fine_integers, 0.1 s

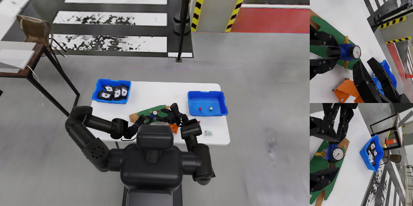R 418 -20 189, 47 74 -48, 78 -60 -15, 65. L 392 44 138, 68 -47 -56, -64 -76 -14, 25. Camera -150 -28 1323, 50 3 -86, 5 -100 -1
41790,-1987,18904,-21107,-9267,-11308,6548,39247,4423,13782,24197,-9793,13474,2489

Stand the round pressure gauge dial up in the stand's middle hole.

42160,-1394,18481,-21119,-9266,-11312,6592,39251,4418,13789,24210,-9782,13470,0
